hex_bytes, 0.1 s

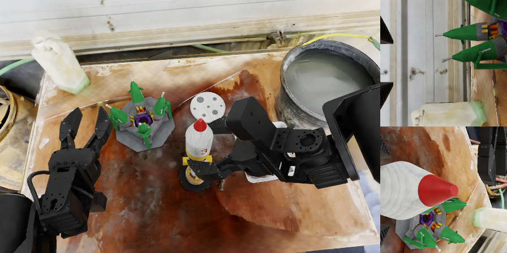R 21 509 199, -65 70 30, 42 0 91, 81. L -233 509 281, -7 25 97, -100 0 -7, 48. Camera 761, 0 90 44, 100 0 0

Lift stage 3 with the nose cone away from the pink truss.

7F97FC8048008008009F78008008008008008008DB
